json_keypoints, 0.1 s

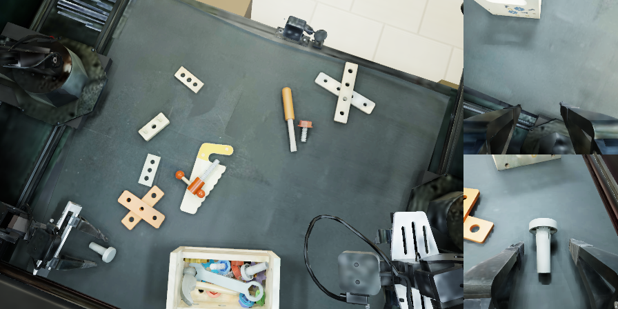R 323 -233 17, 5 88 -47, 100 -4 2, 48. L 132 266 209, 3 -8 -100, -93 -38 1, 47. Camera 153 18 779, -17 -7 -98, -35 94 0
{"right": {"points": [317.2, -338.3, 73.3, 288.6, -231.3, 15.9, 356.6, -234.0, 17.4]}, "left": {"points": [128.5, 275.8, 328.1, 100.7, 253.4, 208.8, 162.5, 278.7, 208.3]}}

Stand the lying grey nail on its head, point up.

{"right": {"points": [314.2, -340.4, 71.3, 284.4, -233.2, 14.4, 354.1, -236.2, 15.1]}, "left": {"points": [128.9, 275.9, 327.9, 100.5, 253.4, 208.6, 163.0, 278.9, 208.1]}}
